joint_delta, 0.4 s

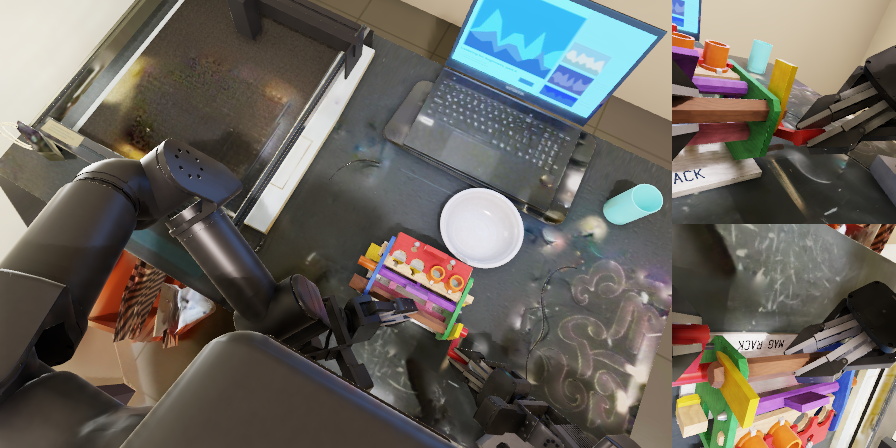R joints -12 -75 68 -106 -2 -15 12, 255 -203 79, 25 71 -66, 93 2 37, 15. L joints -55 25 -128 -111 11 41 49, 283 -71 91, 62 -70 -34, -49 -1 -87, 20. Camera 166 16 899, 24 13 -96, 49 -87 0

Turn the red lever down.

R545523517537666483295485 L500500500500500500500480
